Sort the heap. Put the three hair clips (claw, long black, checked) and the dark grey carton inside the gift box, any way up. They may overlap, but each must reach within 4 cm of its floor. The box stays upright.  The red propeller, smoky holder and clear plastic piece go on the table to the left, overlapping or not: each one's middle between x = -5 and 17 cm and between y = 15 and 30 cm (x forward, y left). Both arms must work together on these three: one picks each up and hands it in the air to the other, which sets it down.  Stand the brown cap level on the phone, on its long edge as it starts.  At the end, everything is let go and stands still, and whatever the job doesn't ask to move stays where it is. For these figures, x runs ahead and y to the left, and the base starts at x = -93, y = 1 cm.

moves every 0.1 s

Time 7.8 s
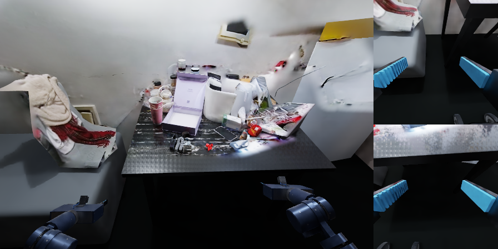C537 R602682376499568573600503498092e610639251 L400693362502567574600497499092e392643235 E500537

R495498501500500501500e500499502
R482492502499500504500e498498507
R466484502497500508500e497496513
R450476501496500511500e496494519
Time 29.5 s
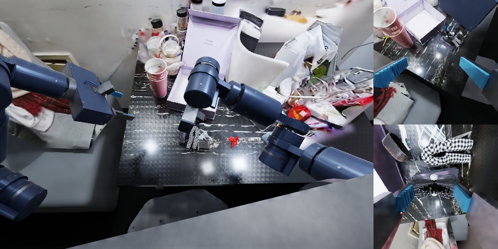C562 R502657334485599505472501404053e572605302 L455617327550582528550499413092e391605268 E488562

R500488500
R500495500
hold
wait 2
R507501511e506498504
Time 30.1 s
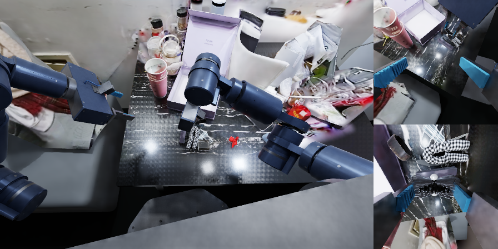C562 R502654334484599505472500404053e573604303 L455617327550582528550499413092e391605268 E488562

R525503538501499501500e519495513
R546501565503499502500e534491521
R558497576505501503500e541488523
R557494570505502503500e538487519
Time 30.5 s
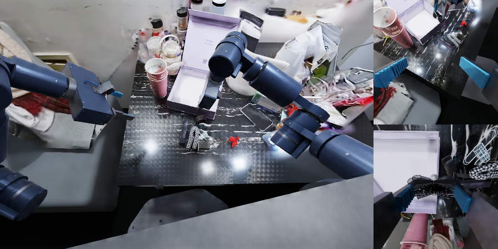C562 R521654361481598510474505404053e584600310 L455617327550582528550499413092e391605268 E488562

R540493546503502502500e524490512
R516496517e509496504
R502499502
hold
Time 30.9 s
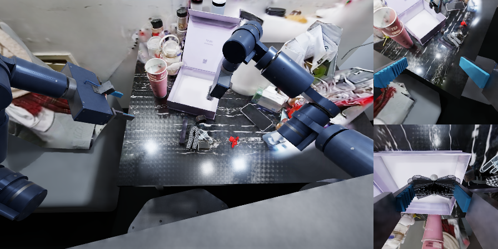C562 R528653369480597512471506404053e590598313 L455617327550582528550499413092e391605268 E488562

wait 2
R500506500
R500512501
R500511500
R500511500
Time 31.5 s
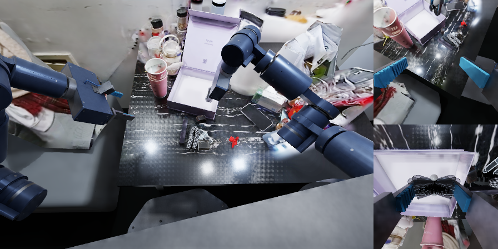C562 R528657369479597512472505404053e590599312 L455617327550582528550499413092e391605268 E488562

R500513500
R500511500
R500511500
R500513500
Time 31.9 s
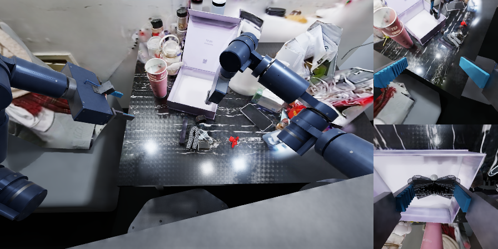C562 R528662369479597512472505404053e590601311 L455617327550582528550499413092e391605268 E488562

R501510500
R501510500
R500513500e496507494
R500511499e496507494
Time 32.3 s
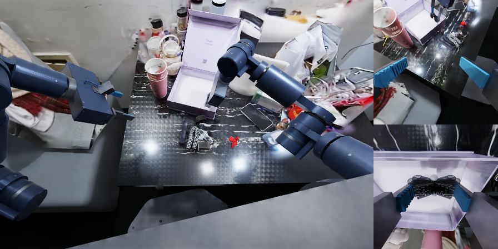C562 R528667369479597512472506404053e589603309 L455617327550582528550499413092e391605268 E488562

R500511499
R500513500
R500511500
R500507500
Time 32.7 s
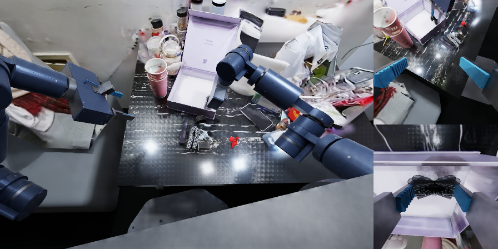C562 R528671369479597512472505404053e588604308 L455617327550582528550499413092e391605268 E488562

R500506500
R500503500501500500514
R500501500500499500514
hold
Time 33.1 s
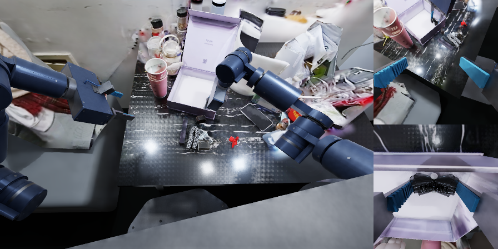C562 R528673369479597512472506404066e588605307 L455617327550582528550499413092e391605268 E488562

hold
hold
hold
R500493500
R500487500
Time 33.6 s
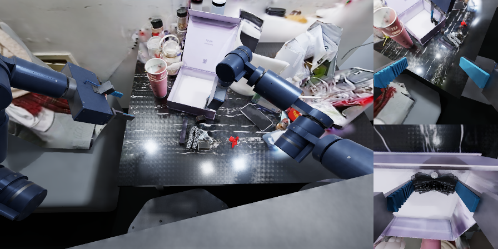C562 R528671369480597512473506404066e588604308 L455617327550582528550499413092e391605268 E488562

R500491500
R500492500
R500488500
R500491501
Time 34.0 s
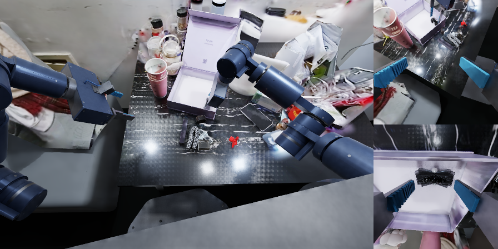C562 R528667369479597512473506404066e588603309 L455617327550582528550499413092e391605268 E488562

R500491501
R500488500
R501491500
R500491500500501500495
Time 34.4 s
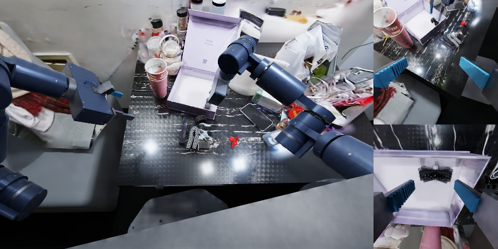C562 R528663369480597512473506404065e589602310 L455617327550582528550499413092e391605268 E488562

R500488500500501500495
R500491500501500500495
R500491500500500500492
R500488500500500500494
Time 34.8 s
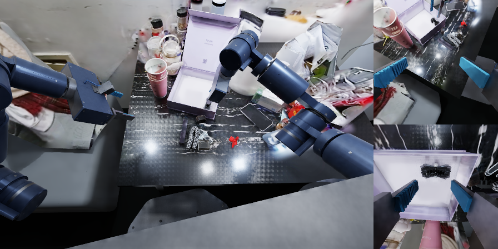C562 R528658369480597512473506404054e589601311 L455617327550582528550499413092e391605268 E488562

R500491501
R500498500e495502498
Re496502498
hold
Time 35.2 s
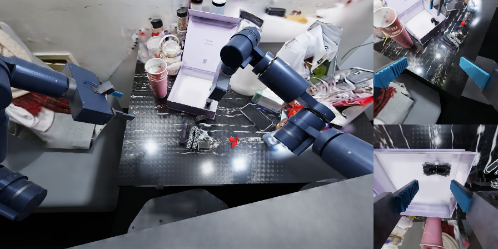C562 R528656369479597513472507404053e588601311 L455617327550582528550499413092e391605268 E488562

hold
hold
R499500499500498499500e499499501
R495499494501492498500e497499500
R490498489503485496500e496499500
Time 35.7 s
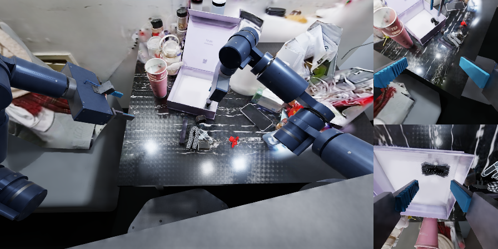C562 R527657368481597512481508402053e587601311 L455617327550582528550499413092e391605268 E488562

R486499483504478494500e494498500
R484499478505472493500e493498499
R482500474505468492500e491498499
R481501470505465491500e489498499
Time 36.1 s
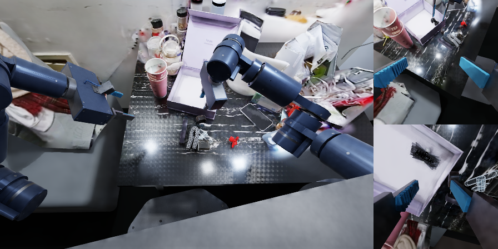C562 R520656357487598512528515405053e584600310 L455617327550582528550499413092e391605268 E488562

R482502468505463491500e489498498
R484503466504462490500e489497498
R487504465503462489500e488497498
R490504467503464490500e489498498
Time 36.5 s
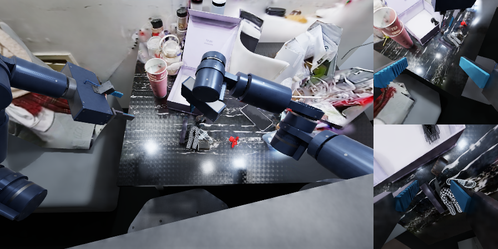C562 R513658343495599512578512439053e579599309 L455617327550582528550499413092e391605268 E488562

R492504470502467491500e491498498
R495505473502470491500e491498498
R496505477501476493500e493499498
R498503483500483495500e495499499
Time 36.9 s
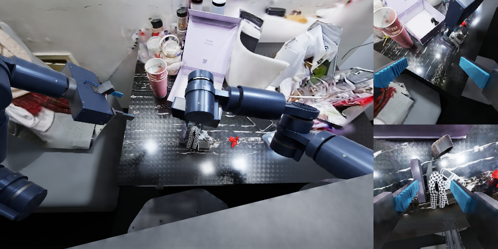C562 R511660332501599514597502476053e576598309 L455617327550582528550499413092e391605268 E488562

R500501491500490497500e497499499
R500501497501496499500e499500499
hold
hold
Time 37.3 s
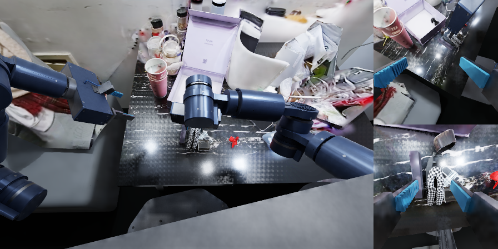C562 R511660330502599514599500483053e575598308 L455617327550582528550499413092e391605268 E488562

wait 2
R500506501
R500512502
R500507501
R500507500
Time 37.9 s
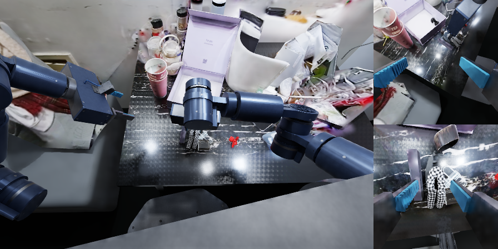C562 R511663330502599514599501483053e575599308 L455617327550582528550499413092e391605268 E488562

R500512500
R500508500e498507493
R500508500e497507493
R500512500
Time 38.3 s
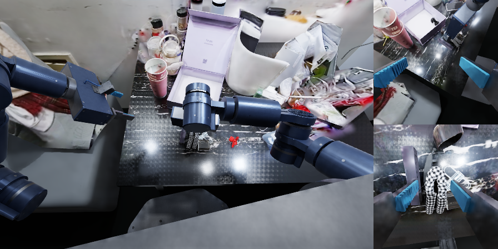C562 R511668330502599514599501483053e575602306 L455617327550582528550499413092e391605268 E488562

R500507500
R500504500
R500505500
R500503500500500500495
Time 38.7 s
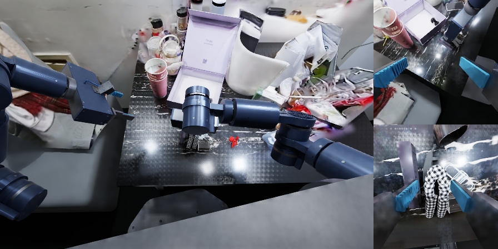C562 R511670330502599514599501483051e575603305 L455617327550582528550499413092e391605268 E488562

R500501500500500500495
R501500500500500500490
R501500500500500500490
R500500500500500500490
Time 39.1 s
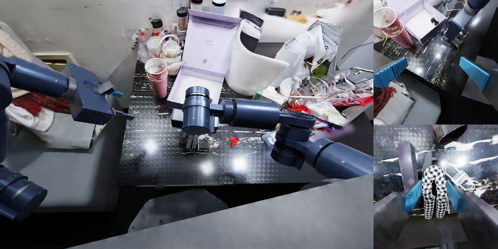C562 R511670330502599514598501483036e575603305 L455617327550582528550499413092e391605268 E488562

R500500500500500500490
R500500500500500500490
R500500500500500500490
R500500500500500500490
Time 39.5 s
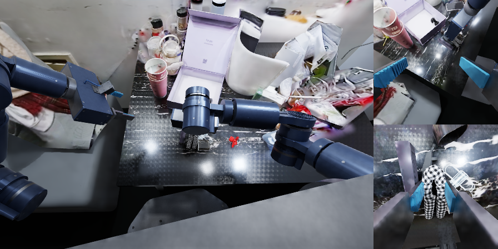C562 R511670330502599514598501483029e575603305 L455617327550582528550499413092e391605268 E488562

R500500500500500500495
R500500500500500499495
R500494500500500500495
R500488500500500500505
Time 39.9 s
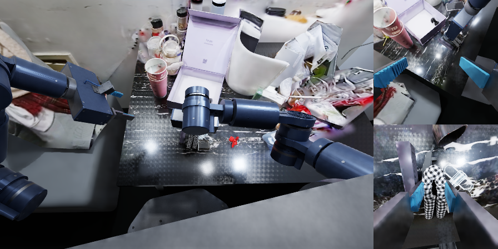C562 R511669330503599515599500483029e575602305 L455617327550582528550499413092e391605268 E488562

R500490500
R500490501
R500487500
R500490500
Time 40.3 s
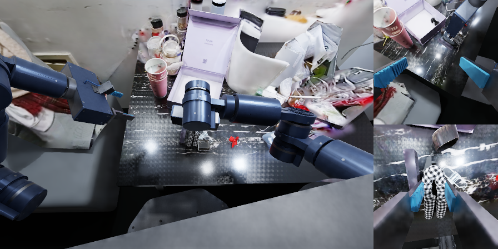C562 R511664331503599515599499483029e575601306 L455617327550582528550499413092e391605268 E488562

R500490500e497501498
R500487500e496501498
R499491500
R500490500
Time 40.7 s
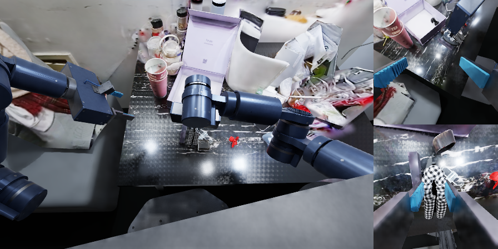C562 R511660330503599514598499483029e573600306 L455617327550582528550499413092e391605268 E488562

R500487500
R500490501
R500490500
R500487500
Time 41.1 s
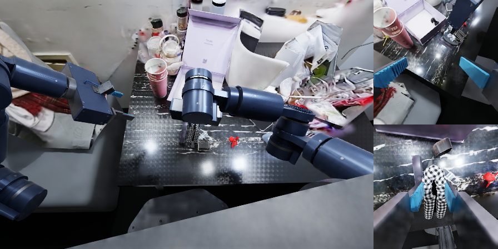C562 R512655331503599515598499483029e573599307 L455617327550582528550499413092e391605268 E488562

R500490500e495502497
R500496500e496504495
hold
hold
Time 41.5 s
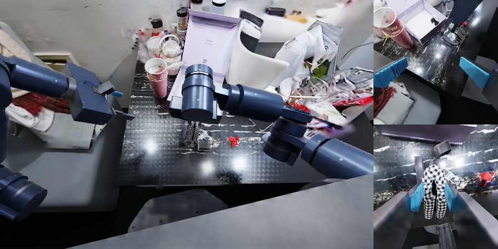C562 R511653330503599515599500483029e572599307 L455617327550582528550499413092e391605268 E488562

hold
R500501508500500501500e502499502
R501502531502501504500e508495507
R505501559505503506500e516491513
R513498582508505508500e521487517
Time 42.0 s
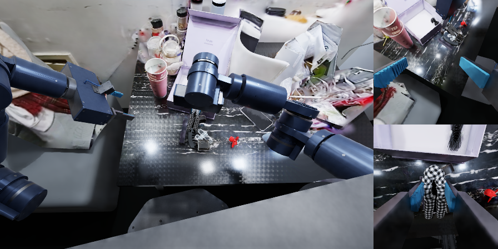C562 R512653348496598519598508481029e576597310 L455617327550582528550499413092e391605268 E488562

R522492597511505509500e526486518
R532485601513504508500e526484517
R538480593514504507500e525485515
R535480574512504505500e520487511
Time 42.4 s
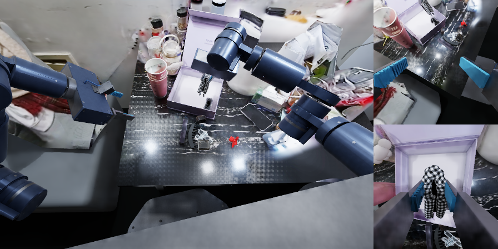C562 R526647389487592538595522478029e586591317 L455617327550582528550499413092e391605268 E488562

R524487545507503502500e511491506
R510495516e503496502
R501499502
hold
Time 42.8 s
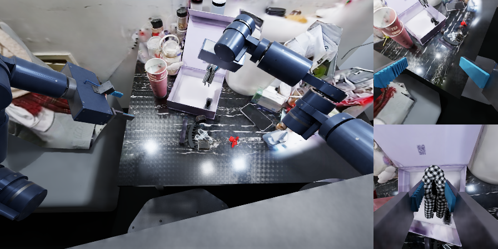C562 R530645397487590542594524478029e589589318 L455617327550582528550499413092e391605268 E488562

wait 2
R500505500
R500511500
R500510500
R500510500
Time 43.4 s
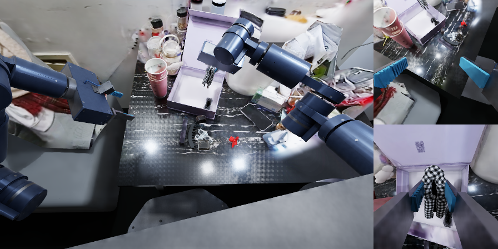C562 R530648397486590542594525478029e589590317 L455617327550582528550499413092e391605268 E488562

R500513500
R500510500e495510494
R500510500e494510494
R499513499
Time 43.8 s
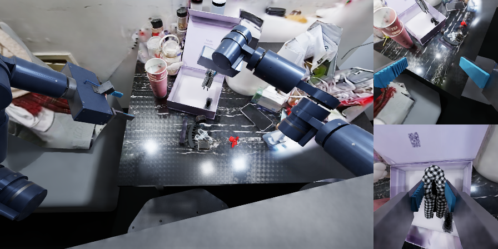C562 R530653397486590542594525478029e587593315 L455617327550582528550499413092e391605268 E488562

R500510499
R500510500
R500513500
R500510500
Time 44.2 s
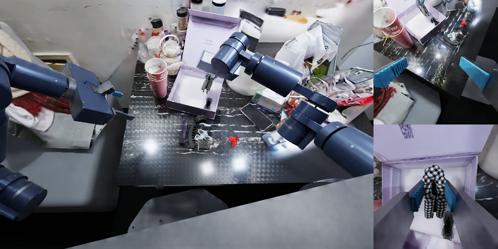C562 R530658397486590542594525477029e587595314 L455617327550582528550499413092e391605268 E488562

R500510500
R500512500
R500510499
R500510499e495507494
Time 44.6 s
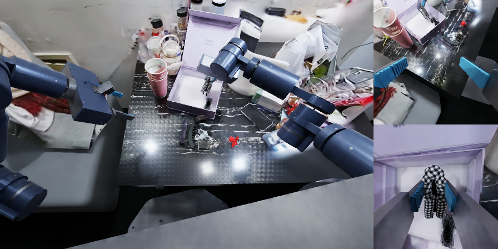C562 R530662397486590542594525478029e586597313 L455617327550582528550499413092e391605268 E488562

R500512500e494507494
R499510499
R500507500
R500506500
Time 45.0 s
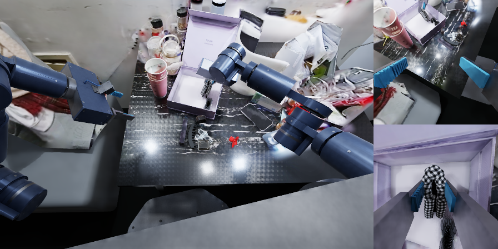C562 R530666397486590542594525478029e584598312 L455617327550582528550499413092e391605268 E488562

R500503500500500500514
R500500500500500500514
hold
hold
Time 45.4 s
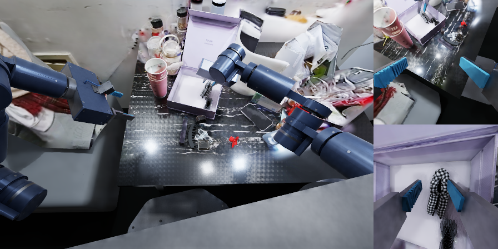C562 R530667397486590542594525477043e584599311 L455617327550582528550499413092e391605268 E488562

hold
hold
R499494500
R500488500
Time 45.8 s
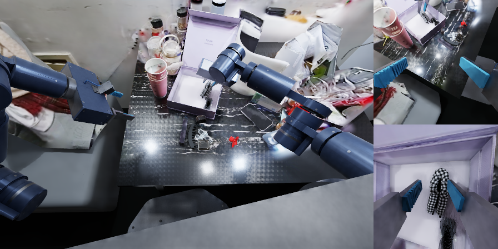C562 R530666397487590542594525478043e584598312 L455617327550582528550499413092e391605268 E488562

R500490500
R500491500
R500488500
R500490501
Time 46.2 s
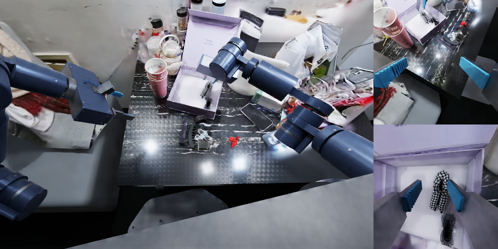C562 R530661397487590542595524478043e585597313 L455617327550582528550499413092e391605268 E488562

R500490501500500500495
R500487500500500500495
R500490500e497501499
R500497500e497503498
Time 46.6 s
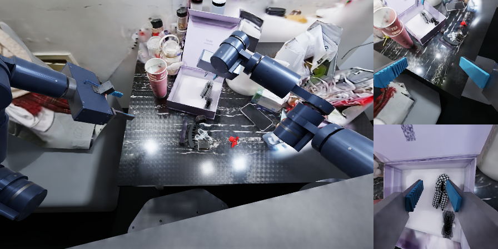C562 R530656398486590542594525478038e585596313 L455617327550582528550499413092e391605268 E488562

hold
hold
hold
R493499493499499500500e498500500
R476499474498498498500e490499498
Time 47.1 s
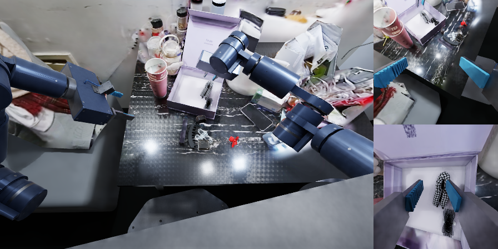C562 R527656394487590541595524478038e583596313 L455617327550582528550499413092e391605268 E488562

R457499451496498495500e480497496
R448499432495496492500e471496494
R450499420497495490500e469496491
R459499418499496490500e470496489
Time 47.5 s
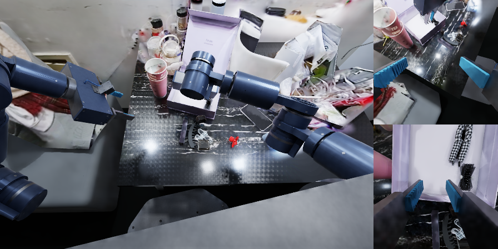C562 R507656364497593536598511481038e572595310 L455617327550582528550499413092e391605268 E488562

R472499425500496490500e472496489
R483499441501496491500e477496490
R492499466502498494500e486497493
R498500488e495499497
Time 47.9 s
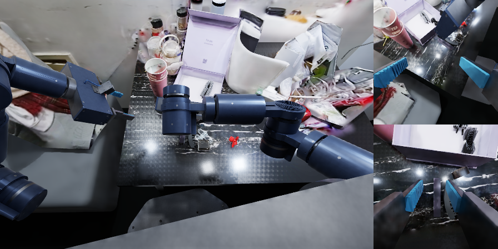C562 R500656343505592538599501485038e563594306 L455617327550582528550499413092e391605268 E488562

R500500498
hold
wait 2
R499510500e501501499
R499530500e502505498
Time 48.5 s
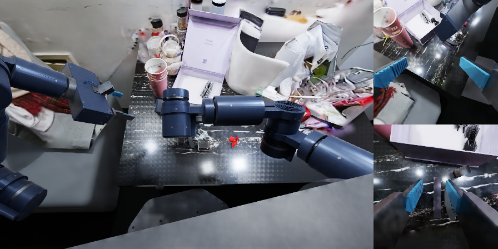C562 R500659343505592538599501486038e563594306 L455617327550582528550499413092e391605268 E488562

R501533500e503506497
R501515500e502503499
R500503500
R500500500
